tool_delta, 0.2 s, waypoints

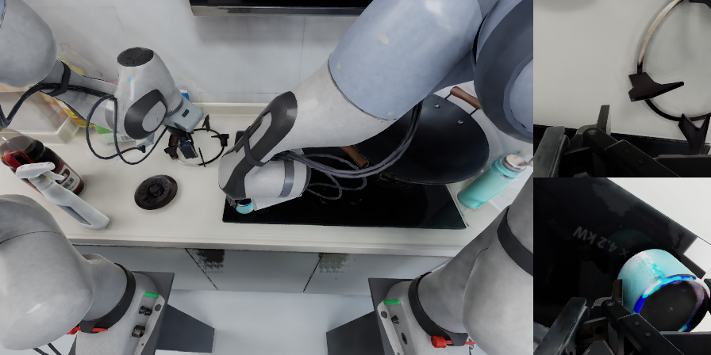R -75 652 386, -32 95 -1, -83 -29 -48, 69. L -245 575 554, 4 97 23, -26 -21 94, 87. Camera 687, -1 81 59, 100 1 0

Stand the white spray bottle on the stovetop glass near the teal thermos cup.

R495503508499498497460 L514506437509503507501
